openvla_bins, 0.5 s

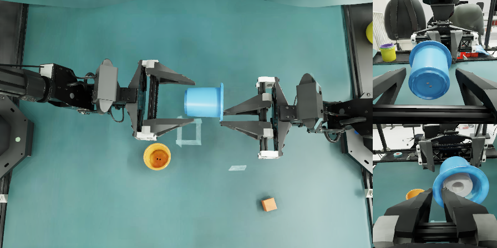R 75 -11 626, -100 1 8, 1 -98 22, 11. L 4 -43 626, 100 2 -9, -4 98 -19, 66. Camera 790, 0 -21 -98

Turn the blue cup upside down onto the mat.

128 128 128 129 128 127 0 137 128 127 128 128 128 255
